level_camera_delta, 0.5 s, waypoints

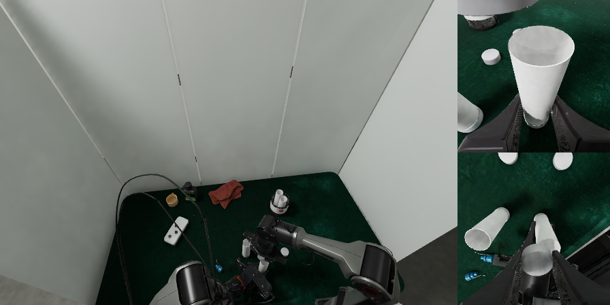R 100 816 273, -1 100 0, 79 1 -61, 34. L 106 928 256, 67 49 56, 64 1 -77, 31. Camera 975, -2 71 70, 100 3 0

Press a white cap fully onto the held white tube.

R509506486499506498466 L500500500500500500469
